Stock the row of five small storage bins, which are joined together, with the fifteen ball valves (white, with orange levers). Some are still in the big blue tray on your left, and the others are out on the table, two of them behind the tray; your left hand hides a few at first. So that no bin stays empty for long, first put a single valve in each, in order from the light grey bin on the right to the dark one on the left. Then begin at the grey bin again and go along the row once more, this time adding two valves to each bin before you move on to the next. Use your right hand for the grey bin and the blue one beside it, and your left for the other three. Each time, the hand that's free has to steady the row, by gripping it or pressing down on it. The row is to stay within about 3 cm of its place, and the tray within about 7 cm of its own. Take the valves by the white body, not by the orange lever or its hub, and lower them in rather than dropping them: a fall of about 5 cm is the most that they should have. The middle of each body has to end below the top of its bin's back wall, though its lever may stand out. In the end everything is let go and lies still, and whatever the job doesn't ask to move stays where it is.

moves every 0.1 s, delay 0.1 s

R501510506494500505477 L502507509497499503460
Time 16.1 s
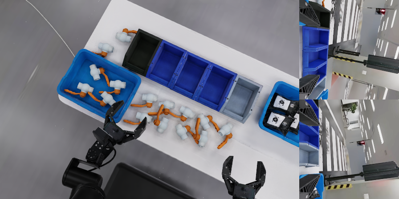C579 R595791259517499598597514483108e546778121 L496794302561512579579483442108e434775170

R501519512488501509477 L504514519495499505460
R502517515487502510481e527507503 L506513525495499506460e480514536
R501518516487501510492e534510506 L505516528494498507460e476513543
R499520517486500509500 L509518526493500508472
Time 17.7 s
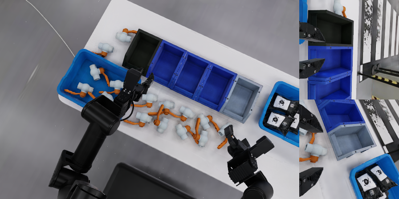C579 R597829280515580558572532438085e567793170 L503824343537562569589496455043e438788230

R499513512491505505500e513495523 L507518525494498507500
R500508507495502503500e515496511 L505511515496499504500
R502507506495502501500 L505511511
R501509505494503502500 L504515510499500501500
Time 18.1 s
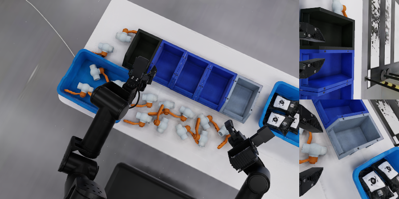C579 R597834284514587548566528430085e572791178 L505830351531569565591499458043e446787242

R497505507497502503500e513496507 L503514507
R500502503e519497496 L503510506
R502502499 L502511504e498497506
L501510503e498497506
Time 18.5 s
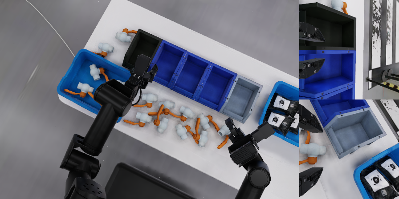C579 R597836285513589544563527427085e576790180 L506835354531570565591499458043e447786244

L500507502
Re519497493 L501505502
Re524496491 L501506503
R501502498 L502507503
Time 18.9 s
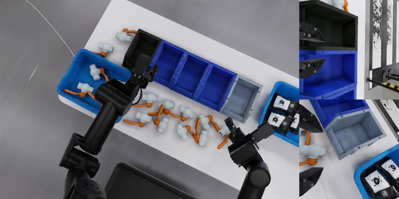C579 R597835285513589544563527427085e579789179 L506838355531570564591500458043e446785245

R498501500 L502506502
L501503500499500501460
Re517495495 L501501500499500501460
Re521494494 L501500500500500500467
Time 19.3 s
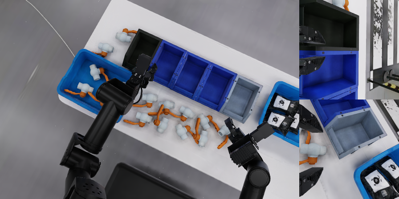C579 R597836285513589544563527427085e583789178 L507839356530571564591500458027e447785246

L501501500500500500478
R498500500 L500501499500500500478
L500502499500500500478
Re509497499 L500502499
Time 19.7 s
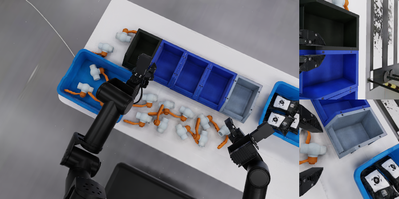C579 R597836285513589544563526427085e587787176 L507839356530571564591500458022e447785246

Re509497499 L500502499
L500502499
R498499502 L500502499
L500502499
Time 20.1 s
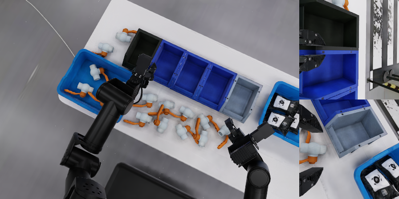C579 R597836285513589544563526427085e589787176 L507839356530570564591500458022e447785246

L500502499
L500502499e496499501
L500501499e496499501
L500502498
